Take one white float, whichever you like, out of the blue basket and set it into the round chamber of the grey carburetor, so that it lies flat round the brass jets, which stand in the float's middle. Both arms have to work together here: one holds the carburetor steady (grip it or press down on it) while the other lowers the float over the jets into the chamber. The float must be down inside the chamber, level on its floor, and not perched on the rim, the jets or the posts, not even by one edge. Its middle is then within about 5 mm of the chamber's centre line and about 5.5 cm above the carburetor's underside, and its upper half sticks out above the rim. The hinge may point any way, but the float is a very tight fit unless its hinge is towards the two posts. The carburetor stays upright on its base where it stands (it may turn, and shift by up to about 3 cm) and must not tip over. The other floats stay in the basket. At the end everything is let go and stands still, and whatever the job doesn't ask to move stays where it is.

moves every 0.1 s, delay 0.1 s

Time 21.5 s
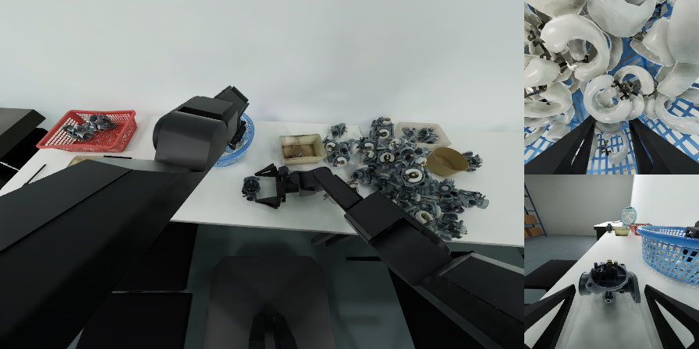C559 R493630314401511497496499600099e585596265 L472637369500600502540499592048e459559305

R501503498 L499504497
R501502498 L498506497e500500500
R501502498 L499503498e500498501
R501501498 L490501500500502504500
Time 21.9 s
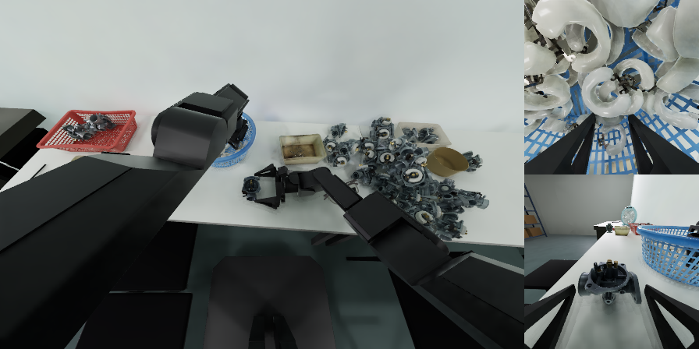C559 R493630314401511497497499600099e585596265 L474636368502600501539499592048e459557306

R501501498 L499502499
L498502499
L499501499
L497500499
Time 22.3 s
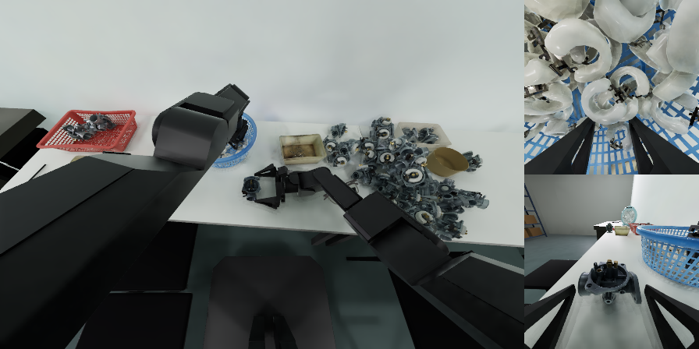C559 R493630314401511497497499600099e585596265 L474636368502600501540499592048e459557306

L498501499
hold
hold
hold
